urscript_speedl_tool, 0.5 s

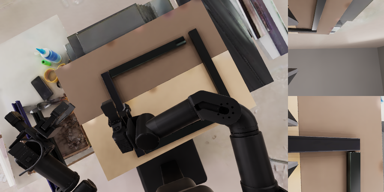R -137 827 -28, -21 86 46, 91 0 42, 61. L -282 636 -8, 62 15 77, 16 -99 6, 73. Camera 919, -3 100 4, 100 3 0

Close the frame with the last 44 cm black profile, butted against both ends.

speedl(in_tool([0.009, -0.033, -0.025, 0.29, -0.11, 0.04]), a=5) # right
rq_move(105) # right
speedl(in_tool([0.000, 0.000, 0.000, 0.00, 0.00, 0.00]), a=5) # left
rq_move(79) # left
